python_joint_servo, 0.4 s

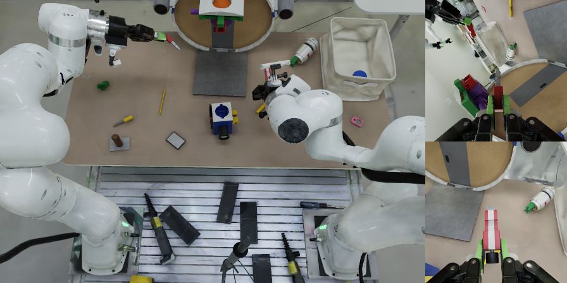R joints 45 -33 -4 -156 -77 147 90, 407 -142 200, 81 4 -58, 13 -98 12, 22. L joints -24 -8 26 -126 -71 105 -124, 523 205 278, 9 -93 -36, 46 36 -81, 13. Camera -245 18 1165, 42 2 -91, 2 -100 -1
right.servo_j([0.787, -0.571, -0.075, -2.730, -1.338, 2.567, 1.573])
right.gripper.move(0.022)
left.servo_j([-0.415, -0.133, 0.456, -2.204, -1.241, 1.837, -2.158])
left.gripper.move(0.013)

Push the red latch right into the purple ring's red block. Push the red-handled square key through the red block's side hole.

right.servo_j([0.869, -0.633, -0.016, -2.682, -1.145, 2.420, 1.460])
right.gripper.move(0.000)
left.servo_j([-0.430, -0.175, 0.433, -2.270, -1.351, 1.914, -2.237])
left.gripper.move(0.000)
